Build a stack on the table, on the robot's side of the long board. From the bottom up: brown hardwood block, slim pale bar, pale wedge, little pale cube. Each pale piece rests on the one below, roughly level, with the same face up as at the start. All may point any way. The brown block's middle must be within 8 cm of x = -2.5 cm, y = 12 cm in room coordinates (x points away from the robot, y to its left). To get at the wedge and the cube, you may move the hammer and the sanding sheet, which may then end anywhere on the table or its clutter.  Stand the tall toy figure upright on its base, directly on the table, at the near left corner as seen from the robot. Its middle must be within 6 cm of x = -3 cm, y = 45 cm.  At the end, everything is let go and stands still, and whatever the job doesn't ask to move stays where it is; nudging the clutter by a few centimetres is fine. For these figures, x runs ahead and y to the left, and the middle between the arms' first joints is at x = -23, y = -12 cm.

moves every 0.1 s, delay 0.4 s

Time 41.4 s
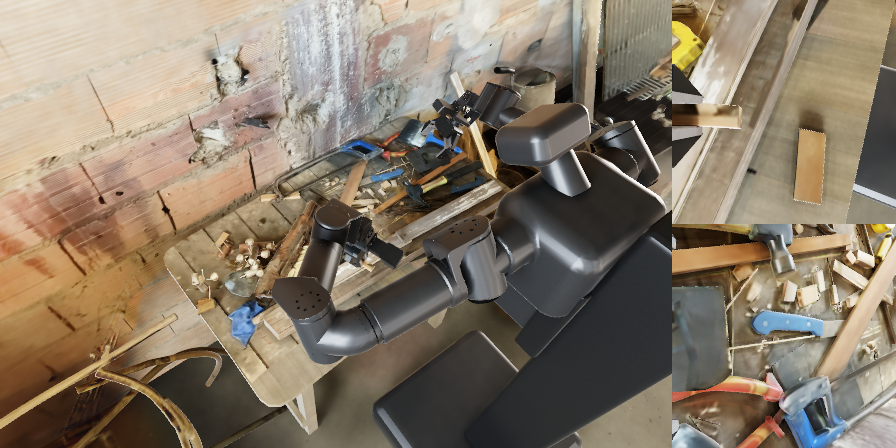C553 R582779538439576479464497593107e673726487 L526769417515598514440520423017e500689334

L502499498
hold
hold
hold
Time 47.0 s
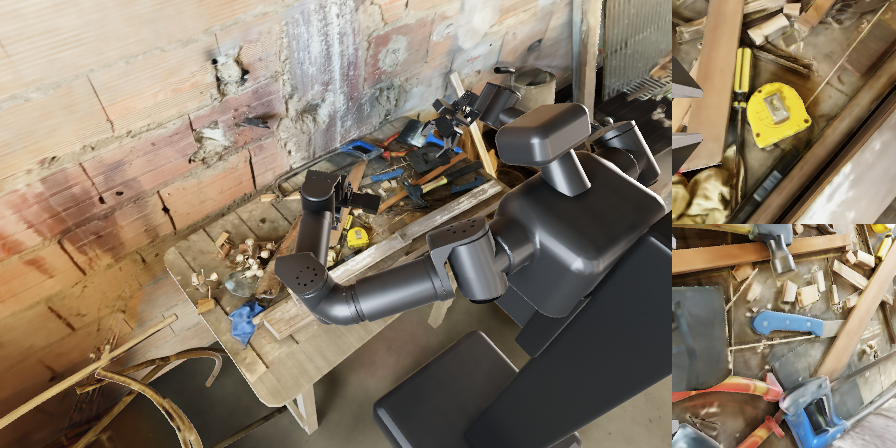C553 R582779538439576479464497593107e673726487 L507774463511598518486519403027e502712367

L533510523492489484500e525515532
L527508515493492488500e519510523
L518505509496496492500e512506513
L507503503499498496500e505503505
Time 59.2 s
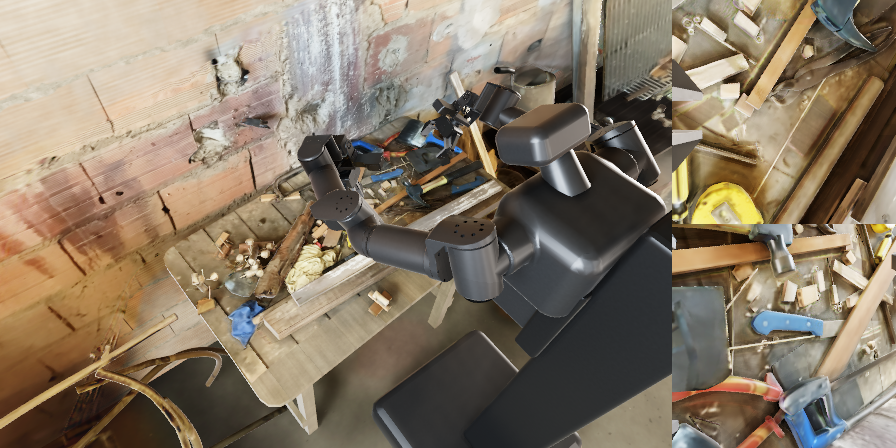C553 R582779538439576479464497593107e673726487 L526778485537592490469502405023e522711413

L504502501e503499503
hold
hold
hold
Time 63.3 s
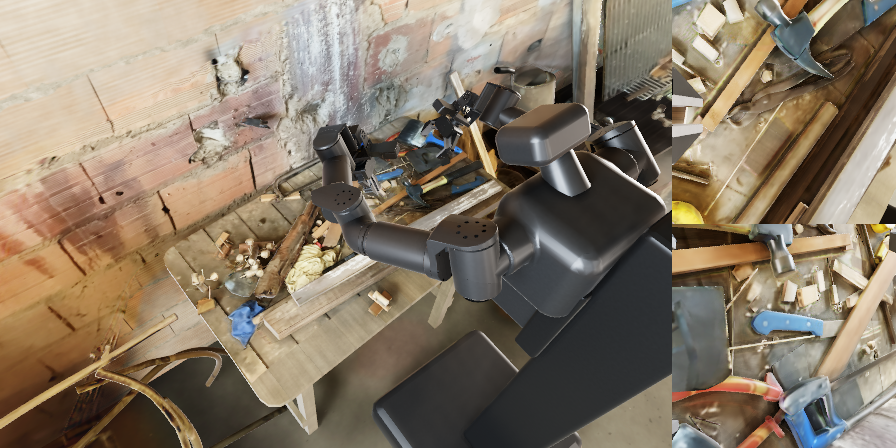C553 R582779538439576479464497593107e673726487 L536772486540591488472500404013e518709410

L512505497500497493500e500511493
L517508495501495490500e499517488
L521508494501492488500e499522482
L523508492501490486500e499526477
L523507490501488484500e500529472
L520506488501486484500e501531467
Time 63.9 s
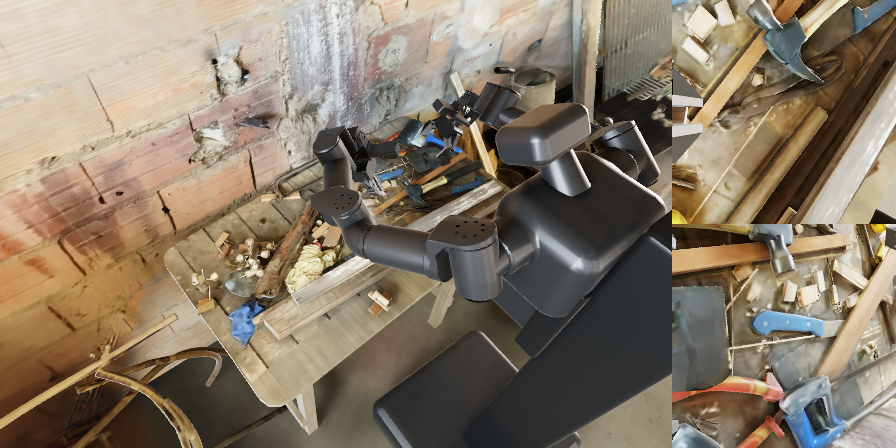C553 R582779538439576479464497593107e673726487 L540773486548587491476503403013e518712407

L514504486501484484500e502531462
L508502482500483483500e504531457
L500502479499481484500e506529452
L492502475498479486500e507527447
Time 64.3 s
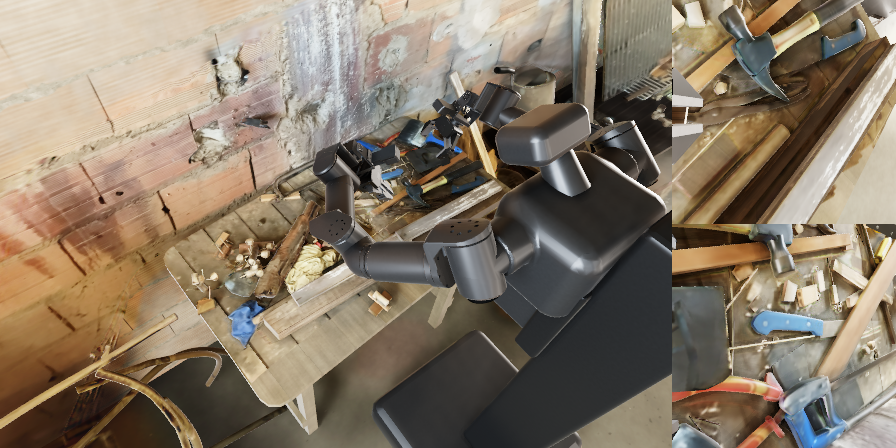C553 R582779538439576479464497593107e673726487 L549774483566575502495508400013e518723397

L485501470498478488500e509523443
L478501465497477491500e510518439
L474501459495477493500e511512438
L471500454494478495500e511505437
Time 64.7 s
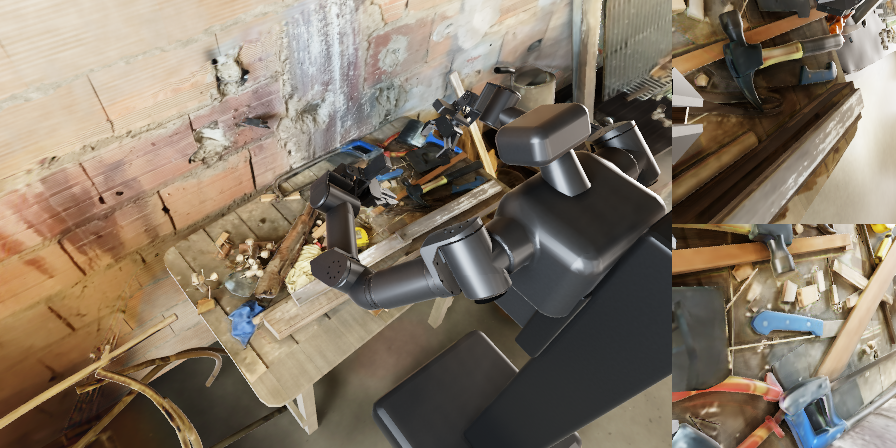C553 R582779538439576479464497593107e673726487 L549773477577560522524506403013e520733379

L470499450493479498500e511498438
L471498447492481501500e511492439
L474496445492483504500e511486441
L478495445491485506500e510480445
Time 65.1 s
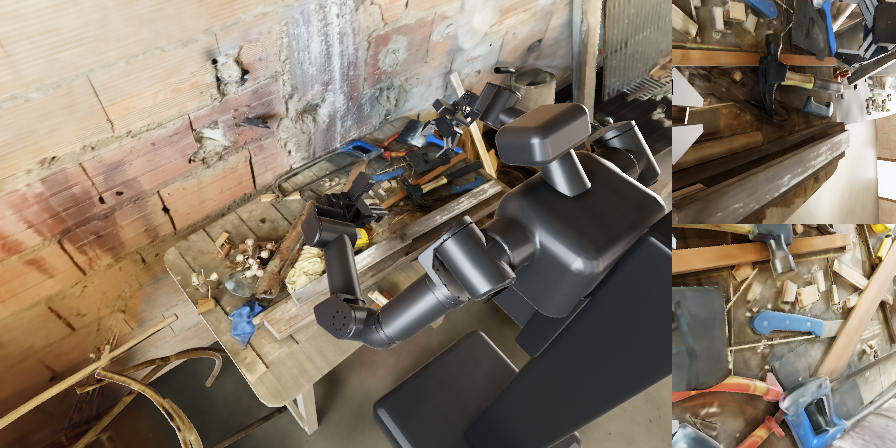C553 R582779538439576479464497593107e673726487 L538772462572553545554497416013e523738355

L483493446490487507500e508476449
L489491449489489508500e506472455
L494489452489492509500e504469460
L499489456490495509500e502468465
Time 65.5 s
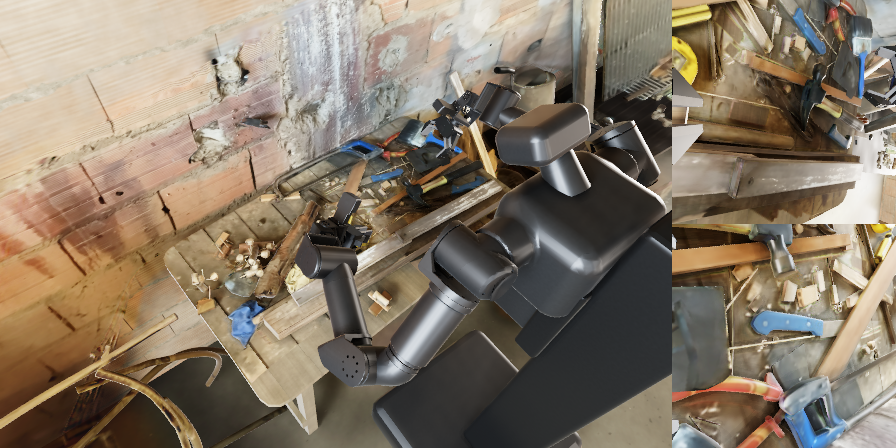C553 R582779538439576479464497593107e673726487 L526770442556562555574492434013e527733333

L503489461490497510500e501468471
L506490465490498509500e499469477
L509490470491500509500e498470481
L510491474492501508500e497473485
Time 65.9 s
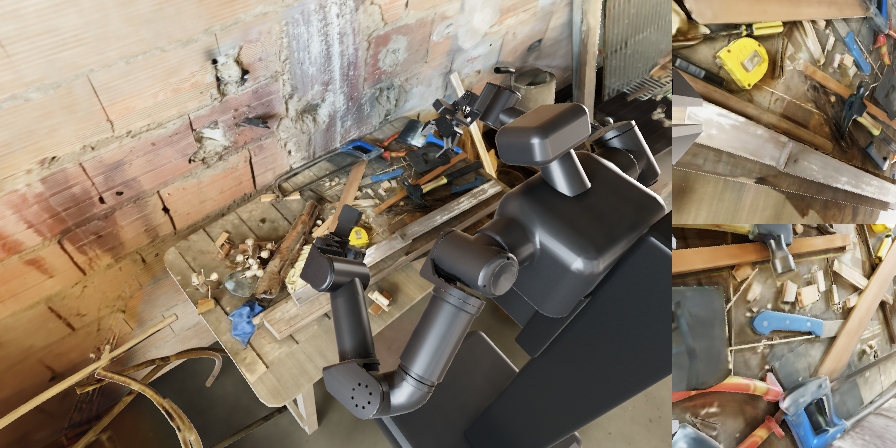C553 R582779538439576479464497593107e673726487 L522764421539577551584493446013e529721315

L511492478493502507500e497476489
L510494482494502506500e497480492
L509496486495502505500e498484494
L507497490497502504500e498488496
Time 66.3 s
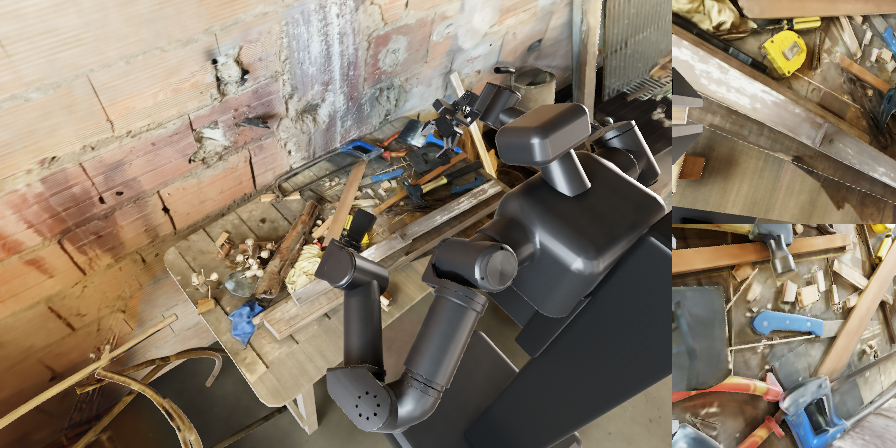C553 R582779538439576479464497593107e673726487 L525760411529586543585497448013e528711309

L505498494e499493497
L503500497e500497499
hold
hold
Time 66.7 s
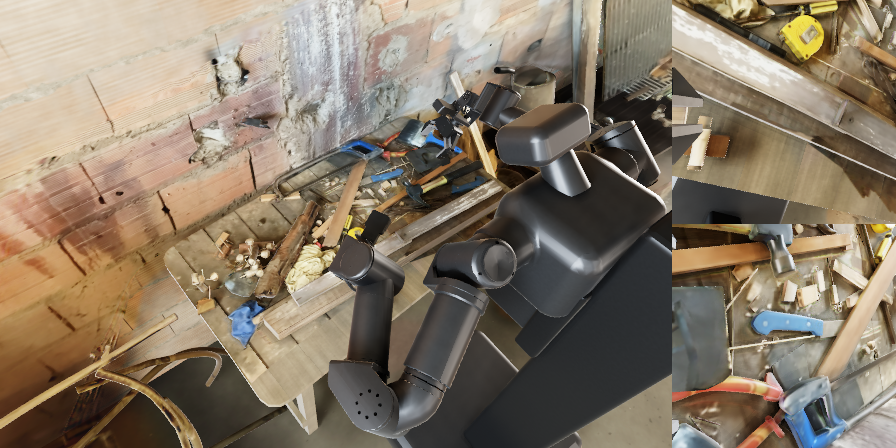C553 R582779538439576479464497593107e673726487 L528758405524590536584500446013e527705306

hold
hold
L503505500
L506510499
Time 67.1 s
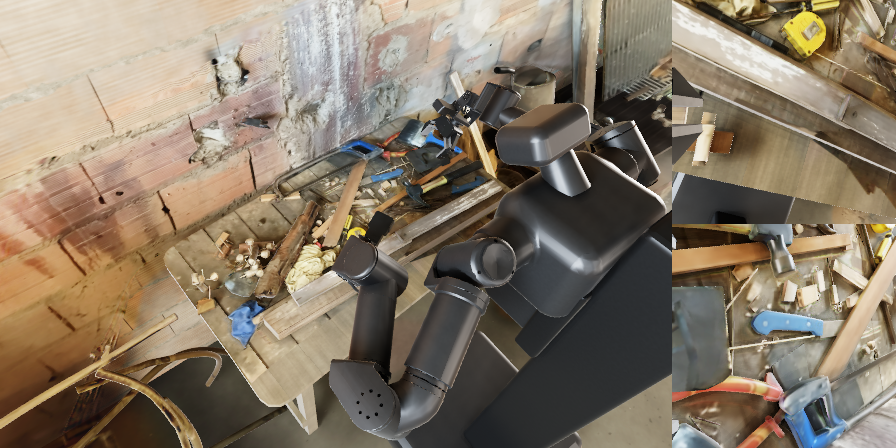C553 R582779538439576479464497593107e673726487 L528758404523590536584500446013e527704305

L508513499
L508514499
L508514499
L507514498
L507514498
L507514498
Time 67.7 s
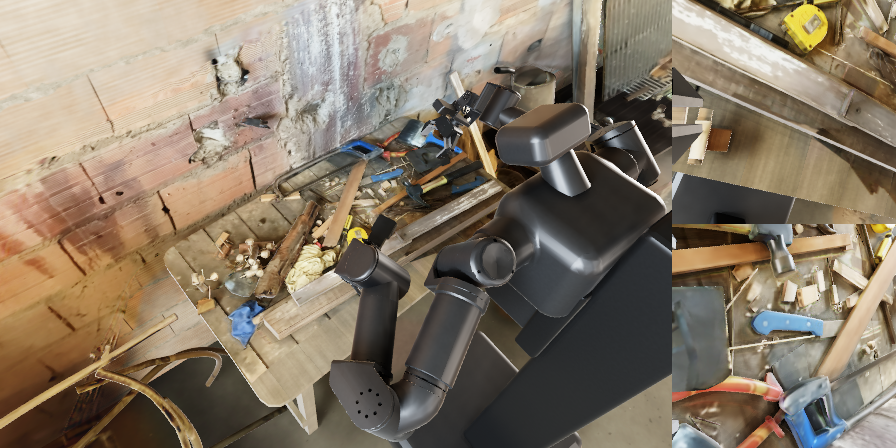C553 R582779538439576479464497593107e673726487 L531762404523590536584501446013e528704305

L507514499
L507514499e495498503
L507514499
L508514498
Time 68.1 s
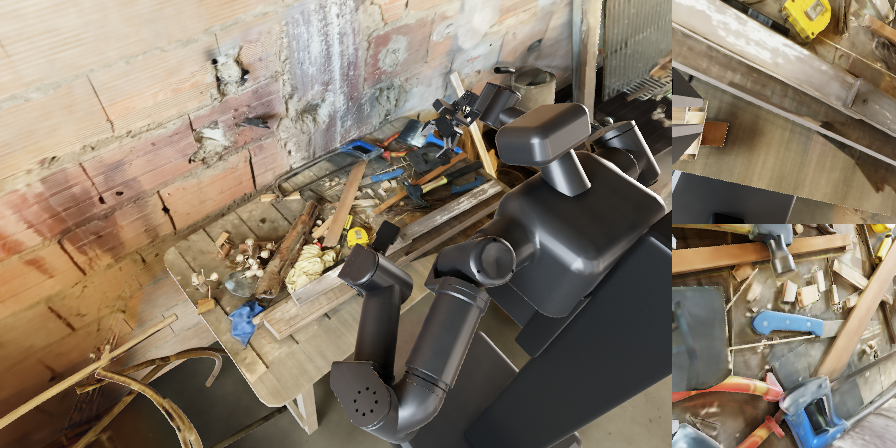C553 R582779538439576479464497593107e673726487 L534768404523590536584500446013e528704305

L508514498
L506513499
L503514499
L500514500
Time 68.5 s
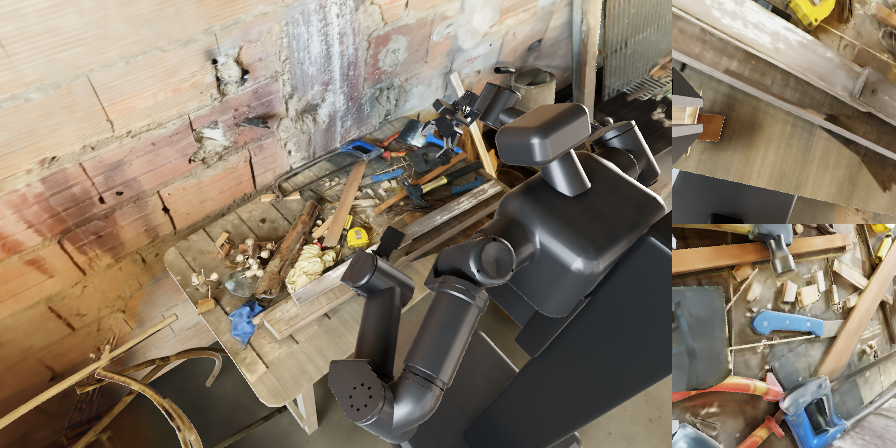C553 R582779538439576479464497593107e673726487 L537773404523590536584500446013e527703305

L499510500
L499506500
L499503500499500500515
L499501500499500500515
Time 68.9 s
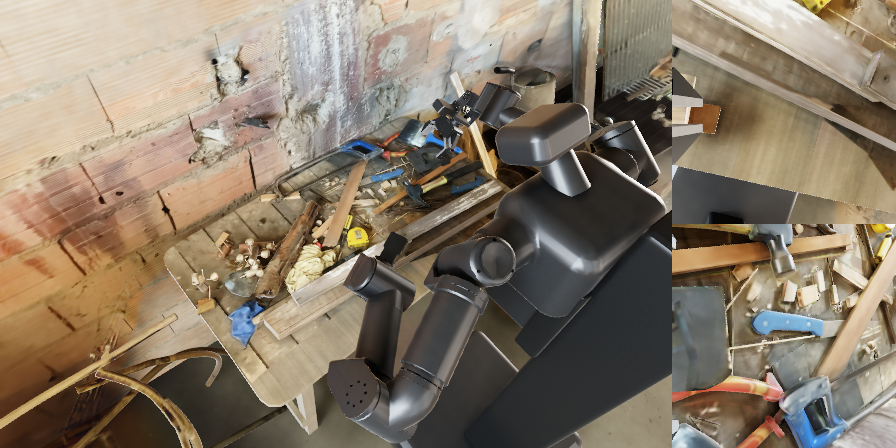C553 R582779538439576479464497593107e673726487 L539778404523590536584500446013e526704306

L497495498500500500511
L497490495
L496487495
L496487495
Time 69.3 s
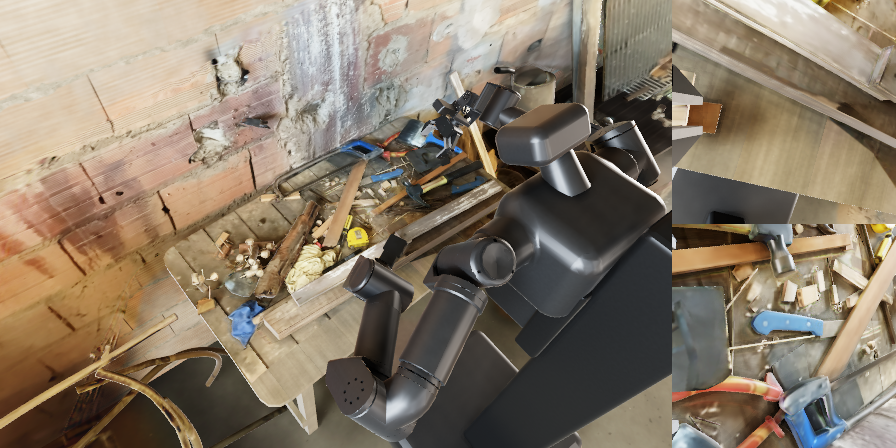C553 R582779538439576479464497593107e673726487 L539780404524591535584499446025e526704306

L496487495
L496487495
L496487495
L497489496
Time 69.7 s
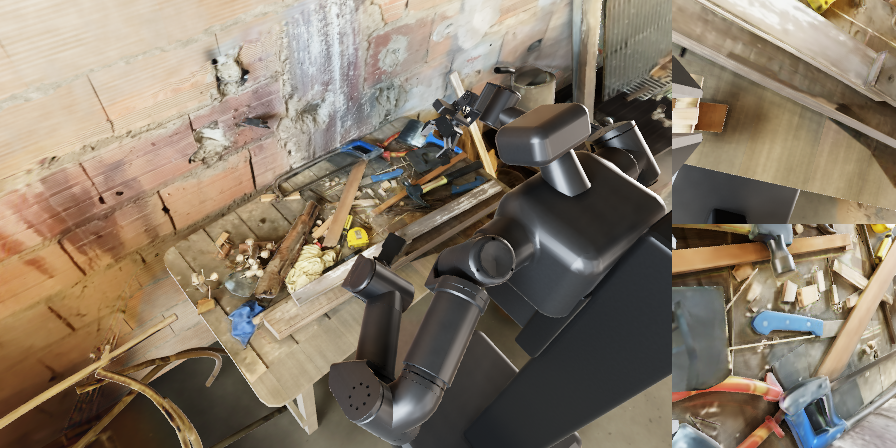C553 R582779538439576479464497593107e673726487 L537775402524590535584499445027e528702304

L498490498500500501540
L499489499500500501540e500494498
L499492500500499500535
L498497500500500500517
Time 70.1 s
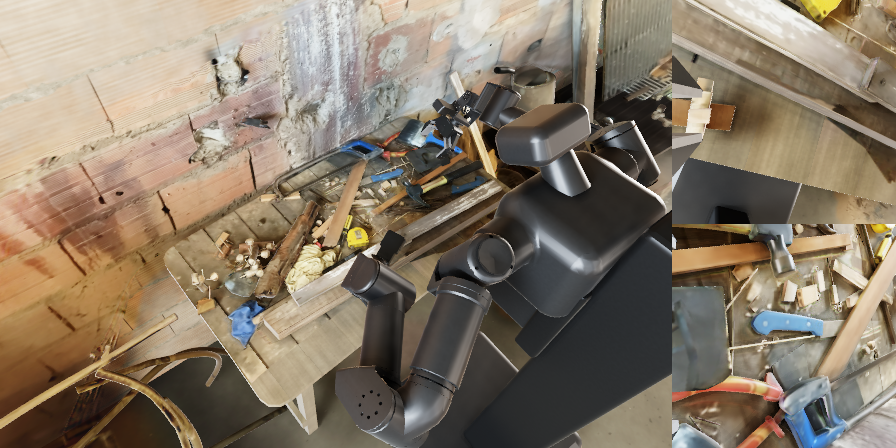C553 R582779538439576479464497593107e673726487 L536770400524590535584499445027e531701302

L499500500500500501507
hold
hold
hold
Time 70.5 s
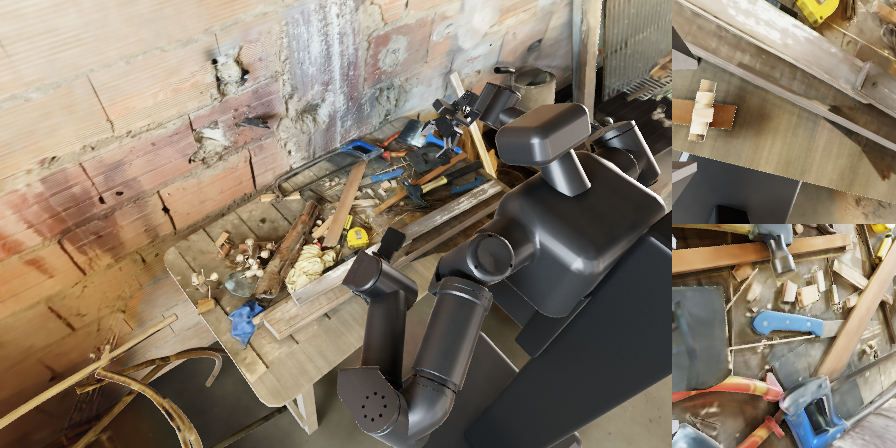C553 R582779538439576479464497593107e673726487 L536767400524590535584499446073e532700301

hold
L498500501501500500500e501501499
L492499505503497501500e503503499
L483499510505494503500e504506500
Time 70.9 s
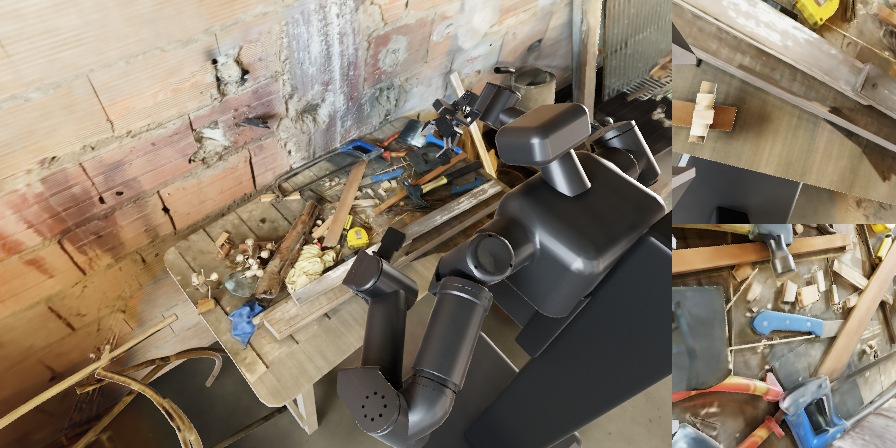C553 R582779538439576479464497593107e673726487 L536767400523591535584500446074e532700301

L474497516507491505500e504509501
L467496520509489506500e505513501
L460493523512486507500e507516502
L453490526514483507500e509518502
L446486525515481508500e509521505
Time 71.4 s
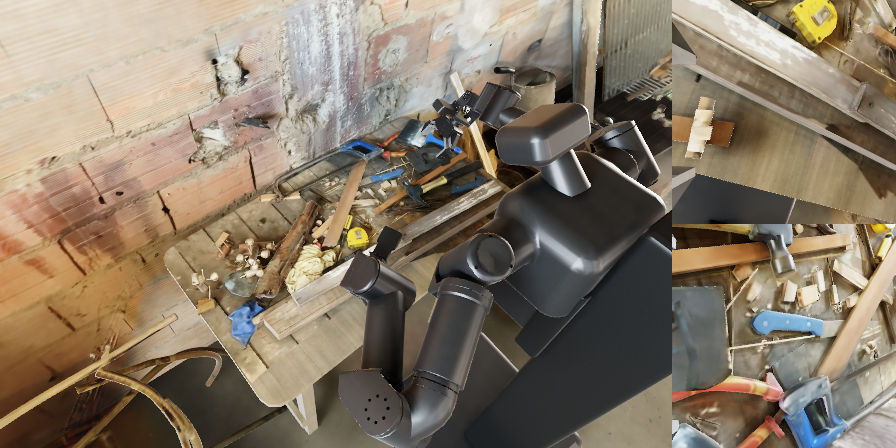C553 R582779538439576479464497593107e673726487 L530767404517589543587507452074e533702301

L440481524517480509500e509523506
L436478521518478508500e510526508
L433476517519475508500e509528512
L431472513520474508500e509530515
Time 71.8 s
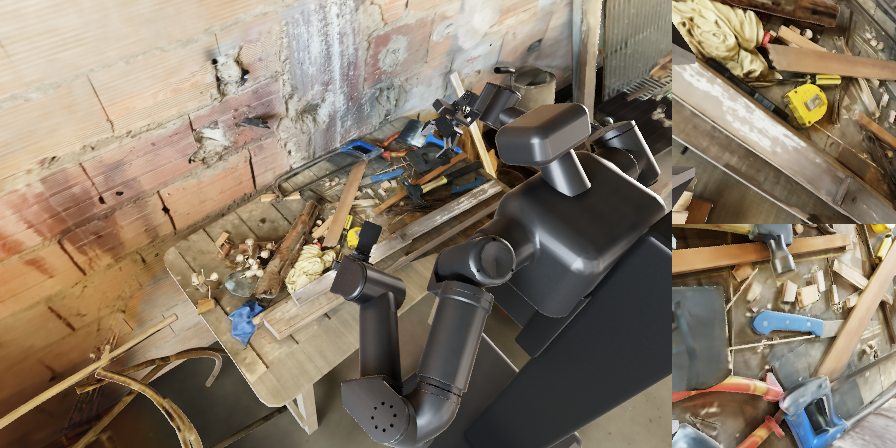C553 R582779538439576479464497593107e673726487 L511763413495580560594524476074e536709302

L431471506520473506500e508531518
L432471500521472505500e507531521
L434473494520471504500e506531524
L438477488520471502500e504530528
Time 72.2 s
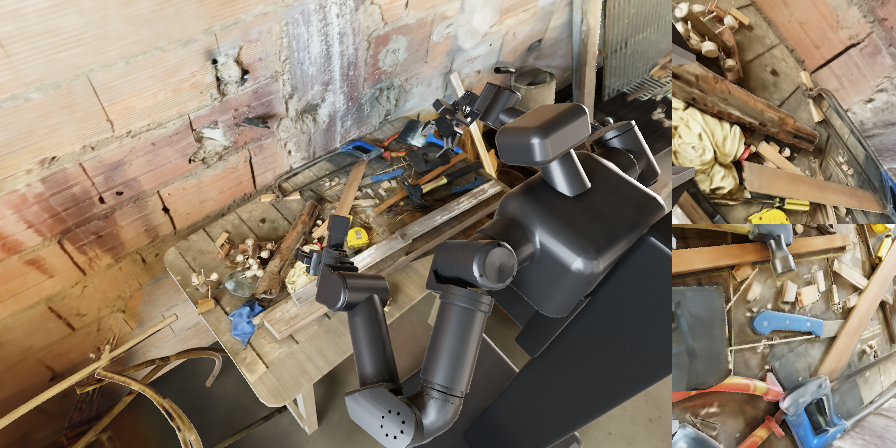C553 R582779538439576479464497593107e673726487 L484754420463559571591537517074e540719306

L443479485520471501500e503529530
L450486482519471498500e502528533
L457492482518472496500e501526536
L463497483517473495500e500523537
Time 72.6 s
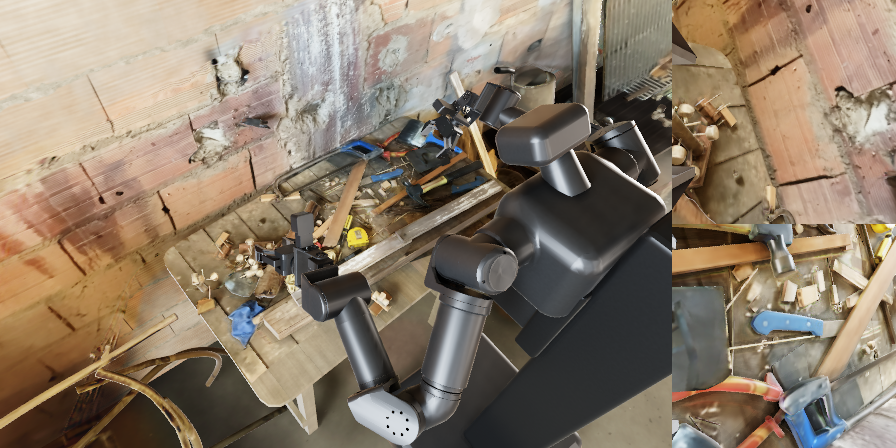C553 R582779538439576479464497593107e673726487 L457743417431536562572531562074e542731315

L470503485517475494500e499520537
L477507488515477492500e499517537
L483512491513479490500e497514537
L488512496513481490500e497511536
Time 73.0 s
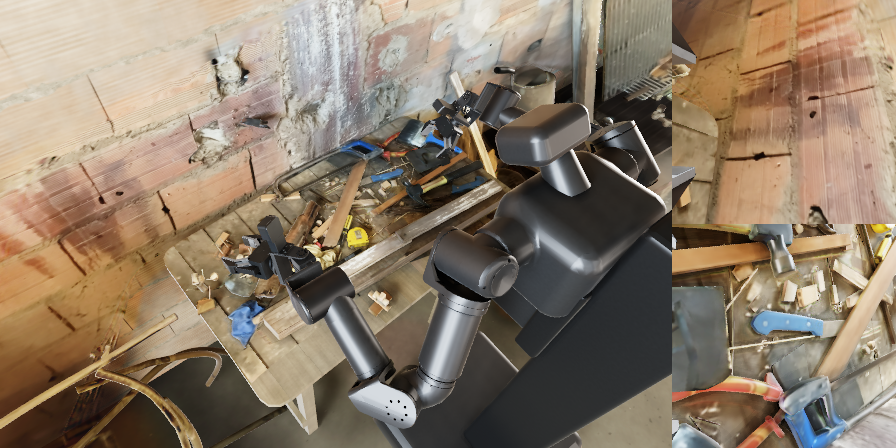C553 R582779538439576479464497593107e673726487 L438740408411528535539509592074e543741328

L493514500511483490500e498509534
L497515503509486490500e498507532
L499513506508489491500e498505528
L501511507507490492500e498503524
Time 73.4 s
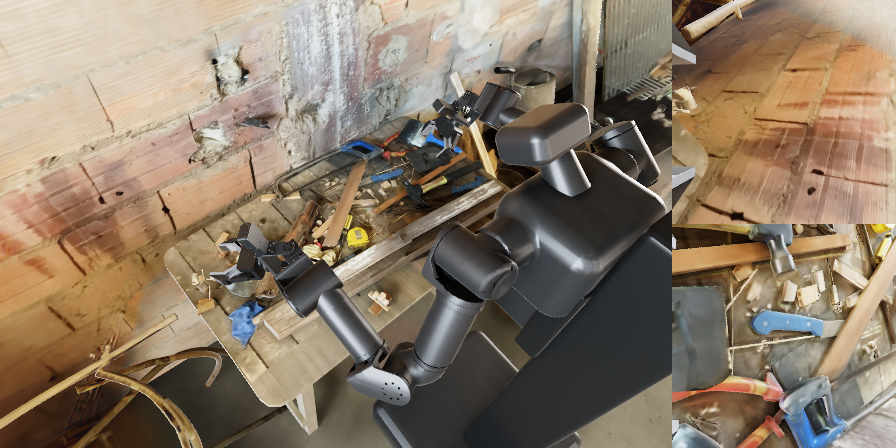C553 R582779538439576479464497593107e673726487 L431744403407535511508488599074e542747342

L502509507506492493500e498502520
L502507506504495494500e499501514
L501504504502498497500e499501509
L501502503e500500504
